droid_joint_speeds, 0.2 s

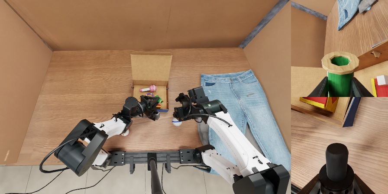R joints 15 69 47 -54 -21 5, 209 -138 132, 13 39 -91, 23 -91 -36, 30. L joints -34 94 26 49 25 74, 290 -37 143, 46 -84 -28, -48 3 -88, 25. Camera 43 25 826, 36 0 -93, -3 -100 -1

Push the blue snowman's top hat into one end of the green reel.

[0.61, 0.81, 0.69, -0.60, -0.52, 0.33, 0.79, 0.53, 0.00, 0.17, -0.33, 1.12, 1.20, 0.85]
